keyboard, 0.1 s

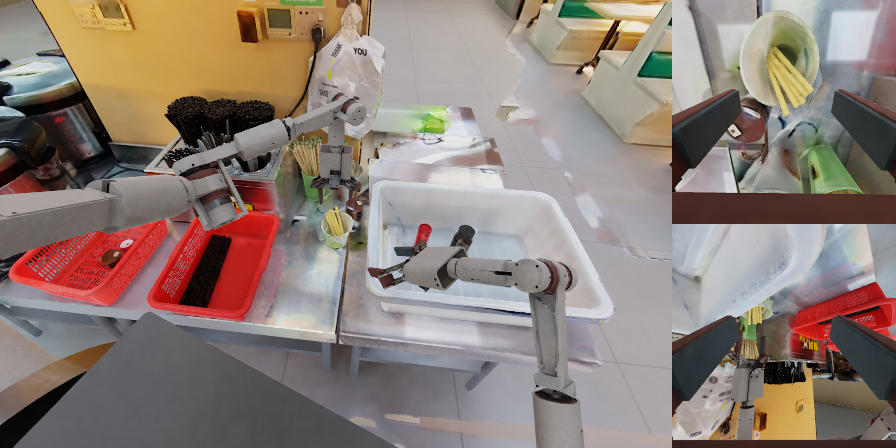R 109 572 429, -50 65 56, -75 0 -67, 77. L 2 652 703, 0 100 0, -99 0 10, 77. Base. Head 26 47. Camera 804, 0 73 69, 100 -1 0

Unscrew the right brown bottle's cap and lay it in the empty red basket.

B 5 -1 -0.1
